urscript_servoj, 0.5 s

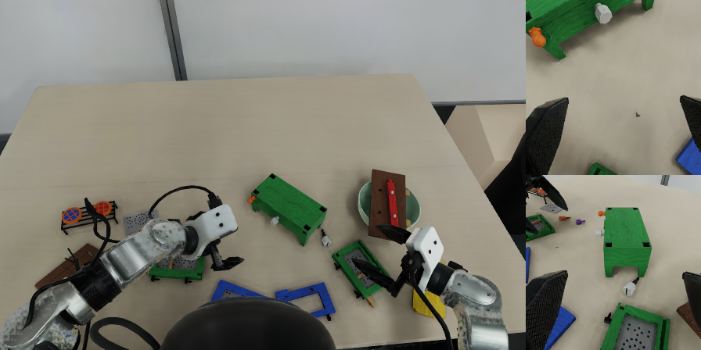R joints -7 -45 -19 -2 33 19 62, 301 -205 122, 65 73 -23, 75 -67 -1, 82. L joints -61 55 -53 -1 -44 35 -28, 341 40 70, 37 -66 -66, -92 -36 -15, 81. Camera 19 2 671, 63 -3 -78, -2 -100 2
servoj([-0.1301, -0.7828, -0.3369, -0.0318, 0.5778, 0.3279, 1.0899]) # right
rq_move(0) # right
servoj([-1.0693, 0.9593, -0.9314, -0.0215, -0.7765, 0.6072, -0.4919]) # left
rq_move(3) # left

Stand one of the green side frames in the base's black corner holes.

servoj([-1.3478, 0.9846, -1.1664, 0.1184, -0.5612, 0.6696, -0.9200]) # left
rq_move(0) # left
